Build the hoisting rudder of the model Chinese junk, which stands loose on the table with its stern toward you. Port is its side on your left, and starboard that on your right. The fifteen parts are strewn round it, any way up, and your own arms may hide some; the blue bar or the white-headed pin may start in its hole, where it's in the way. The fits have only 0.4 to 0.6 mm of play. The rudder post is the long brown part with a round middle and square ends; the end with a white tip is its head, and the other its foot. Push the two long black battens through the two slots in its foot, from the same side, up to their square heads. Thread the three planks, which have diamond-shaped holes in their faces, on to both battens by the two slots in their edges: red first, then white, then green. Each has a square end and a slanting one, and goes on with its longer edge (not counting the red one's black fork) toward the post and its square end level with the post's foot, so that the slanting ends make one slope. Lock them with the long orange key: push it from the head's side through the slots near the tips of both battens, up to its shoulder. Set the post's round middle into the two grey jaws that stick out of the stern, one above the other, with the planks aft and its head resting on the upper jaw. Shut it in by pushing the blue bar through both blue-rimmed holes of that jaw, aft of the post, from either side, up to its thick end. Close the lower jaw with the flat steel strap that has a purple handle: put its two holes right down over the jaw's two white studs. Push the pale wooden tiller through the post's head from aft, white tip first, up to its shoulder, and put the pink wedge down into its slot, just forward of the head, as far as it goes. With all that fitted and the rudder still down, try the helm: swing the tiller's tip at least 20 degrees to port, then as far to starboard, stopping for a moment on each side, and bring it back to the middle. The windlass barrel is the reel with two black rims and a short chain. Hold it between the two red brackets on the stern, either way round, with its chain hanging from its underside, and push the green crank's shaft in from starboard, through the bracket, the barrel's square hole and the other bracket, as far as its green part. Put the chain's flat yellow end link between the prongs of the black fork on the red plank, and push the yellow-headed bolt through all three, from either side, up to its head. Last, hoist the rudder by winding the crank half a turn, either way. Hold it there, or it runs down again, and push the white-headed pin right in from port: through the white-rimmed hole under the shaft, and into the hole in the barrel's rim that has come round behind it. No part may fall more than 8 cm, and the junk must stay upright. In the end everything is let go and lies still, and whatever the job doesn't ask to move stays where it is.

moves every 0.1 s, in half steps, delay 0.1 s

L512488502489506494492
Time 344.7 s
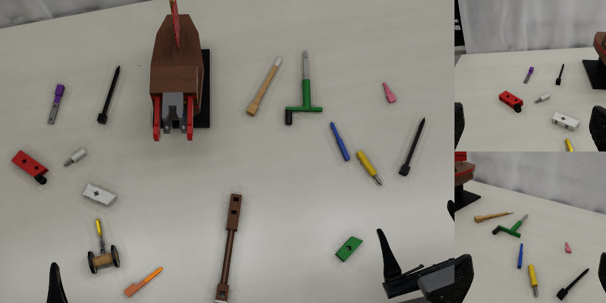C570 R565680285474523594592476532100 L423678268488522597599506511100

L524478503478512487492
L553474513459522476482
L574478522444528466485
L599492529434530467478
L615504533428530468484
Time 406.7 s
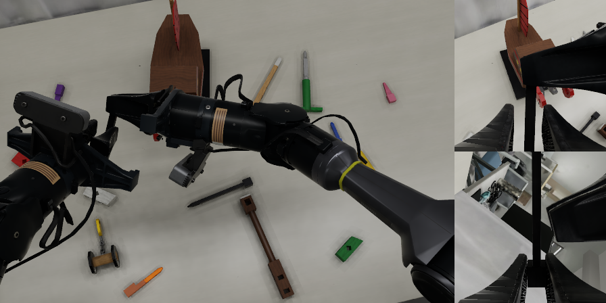C570 R460653320403509522480418447014 L456655312527565571593500464022

L506514513
L505512509
L505510505
L504508503
L504508503
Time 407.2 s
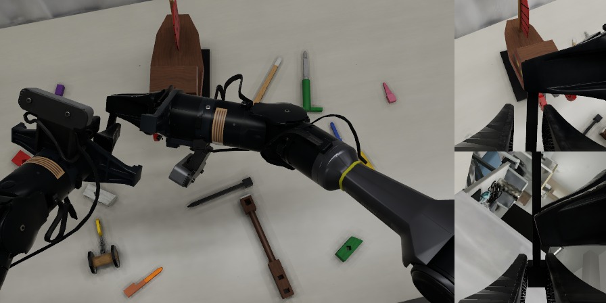C570 R460653320403509522480418447014 L457656314527565571593500464022

L504508501
L504508501
L502506500
L500506500
hold
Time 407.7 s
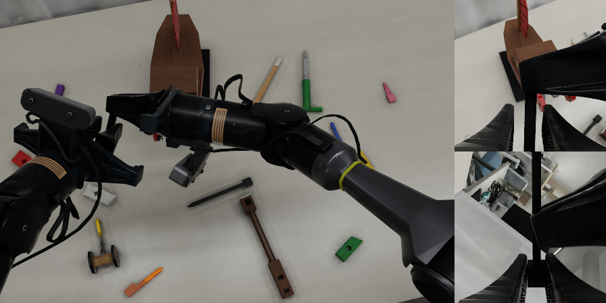C570 R460653320403509522480418447014 L457657314528565571593500464022

hold
hold
hold
L500500500500500500477
L500500500500500500477
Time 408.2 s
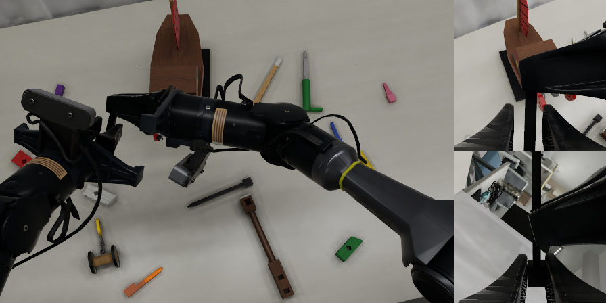C570 R460653320403509522480418447014 L457657314528565571593500464009

L500500500500500500491
L498500502500500500492
L498500502500500500492
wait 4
R500500500500500500514
R500500500500500500508
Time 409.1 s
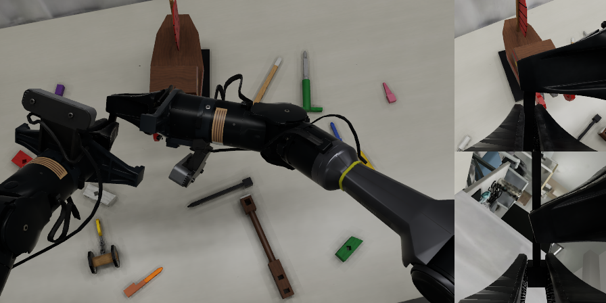C570 R460653320403509522480418447016 L457657314528565571593500463008

hold
hold
hold
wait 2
L513492506504498501492
L529488512
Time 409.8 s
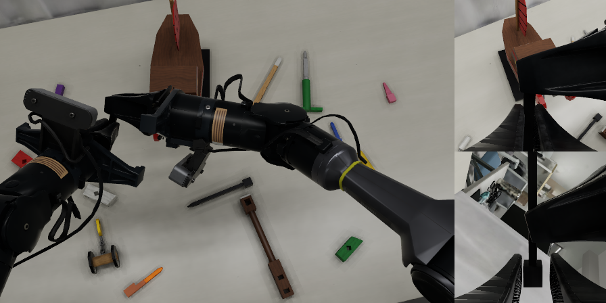C570 R460653320403509522480418447022 L458657314528565571593499463009

L552498531512496500492
L570506550518496500492
R499498496 L555506542514498500492
R494494485 L533506523508500501492
R488488472501492504500 L517502508
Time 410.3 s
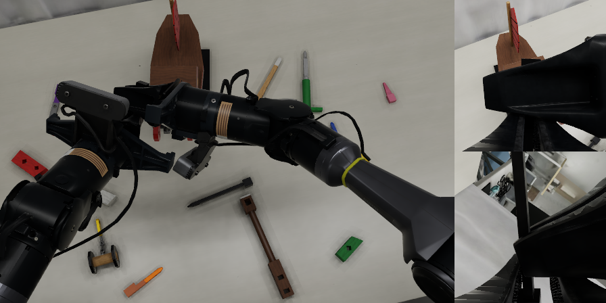C570 R463655324405512527475418449022 L466658320525560576594502467009

R484486468501490504500 L513500506
R484488470501490504500 L513502506
R486488472501490504500 L514502504
R486488472501490504500 L513500506
R486488472501490504500 L513500506
R500468470503490506500 L511478510508502501492
R516448468503488510500 L508454513514502500492
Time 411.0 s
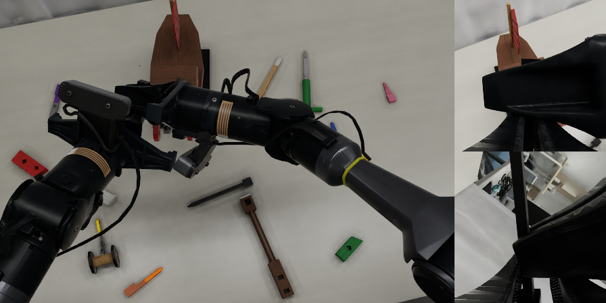C570 R463655324405512527475417449022 L466658320525560576594502467009

R553434467494490513504 L506430547535500497492
R587426465484490514500 L499416581551496495492
R606428462465494518505 L514420595562504488492
R610432450449496521500 L528430596565514484492
R597438438436496528500 L556458566553534481492
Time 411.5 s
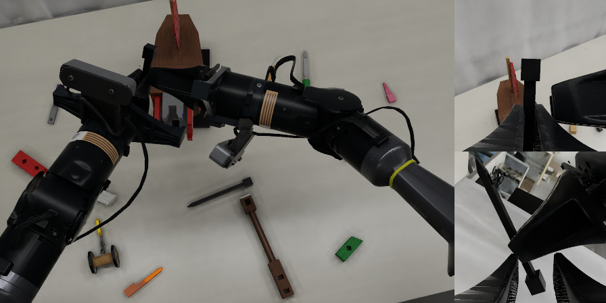C570 R478640319403504524488408463028 L470645333530533589594507466009

R601458469426510528500 L591476526543554478492
R500500500500500500500 L500500500500500500492
R500500500500500500500 L500500500500500500492
R492510511515502494500 L487510492491494505492
R506520517501506494500 L496502497
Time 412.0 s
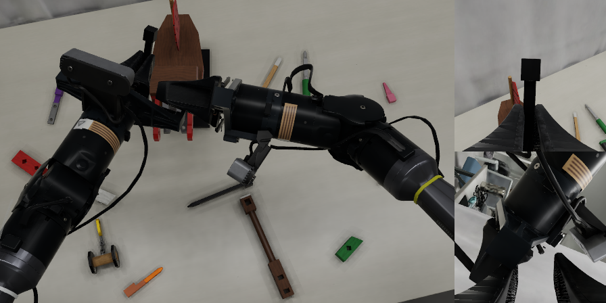C570 R479637316402501521492406467028 L470648335530532590594507466009

R508518517499506496500
R508518517497506496500
R511518522497506496500
R514518528497506496500
R515516526497506496500
R516516528499506496500 L500496500
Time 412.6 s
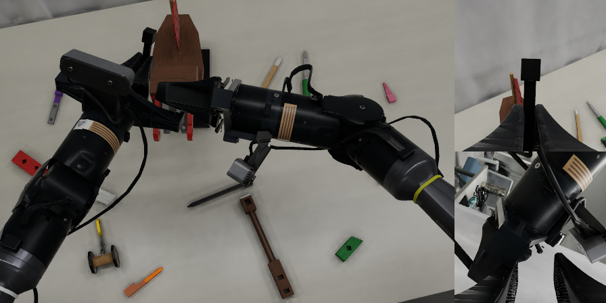C570 R479638315402501520492406467028 L469648335530533589594507466009

R520514533499506496500 L500494500
R520514535498506498500 L500494500
R520514535498506498500 L500494500
R520512535499506496500 L500494500
R518512533499508496500 L500494500
